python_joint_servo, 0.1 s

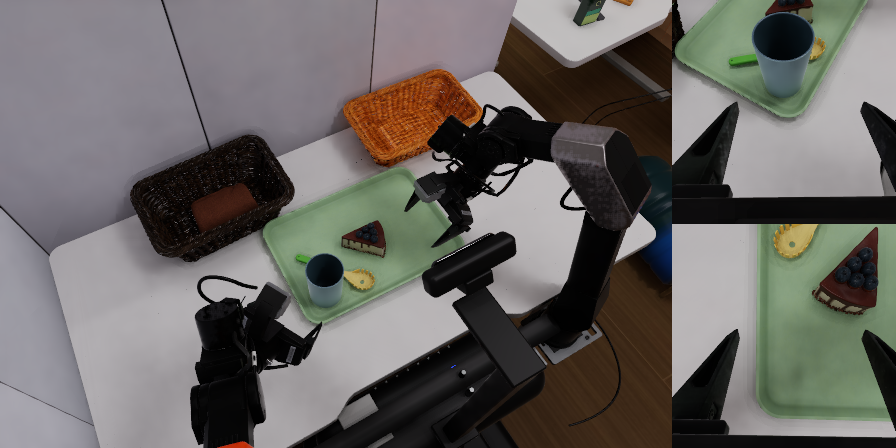R joints 21 103 -79 51 35 -65, 257 -130 123, 0 67 -75, 100 -1 -1, 91. L joints -13 66 -35 8 -38 27, 200 180 151, 43 -75 -51, -87 -49 -1, 92. Camera -119 271 970, 46 -25 -85, -48 -88 0
right.servo_j([0.375, 1.798, -1.384, 0.898, 0.617, -1.134])
right.gripper.move(0.091)
left.servo_j([-0.227, 1.149, -0.613, 0.139, -0.655, 0.479])
left.gripper.move(0.092)

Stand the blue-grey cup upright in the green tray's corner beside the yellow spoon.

finish()
